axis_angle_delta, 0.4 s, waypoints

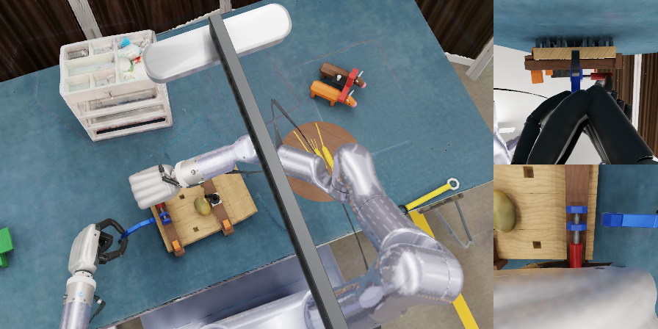R 397 131 65, 0 -1 -100, -8 100 -1, 12, tips -11 99 107, -31 108 138, -31 74 86, -43 74 67, -58 71 57. L 329 223 72, 10 -96 -26, 100 9 2, 8, tips 16 99 108, 43 104 137, 34 77 77, 47 83 63, 62 81 51. Camera -24 59 1262, 33 -12 -94, -35 -94 0

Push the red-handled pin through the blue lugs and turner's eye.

right position: 0.8 0.0 0.0; rotation: 0.75 0.47 -0.47 0.2; gripper: 0.0; thumb: 0.0 0.0 0.1; index: 0.0 0.1 0.0; middle: 0.0 0.0 0.0
left position: 0.2 -1.6 -0.3; rotation: -0.75 0.66 0.05 0.7; gripper: 0.0; thumb: 0.0 0.0 0.0; index: 0.0 0.0 0.0
